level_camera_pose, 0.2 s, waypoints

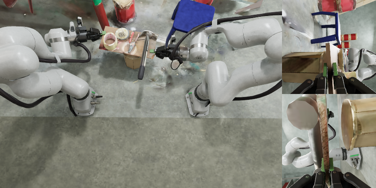R 74 966 494, -100 -1 8, -2 100 -5, 10. L -236 969 624, 94 21 27, 22 -97 -3, 14. Camera 1231, 1 98 22, 100 -1 0
R519741373400499508498600495010 L441742406594521527522403497014

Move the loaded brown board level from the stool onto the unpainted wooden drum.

R516753373400500508500600500000 L439750409595519525520402496000
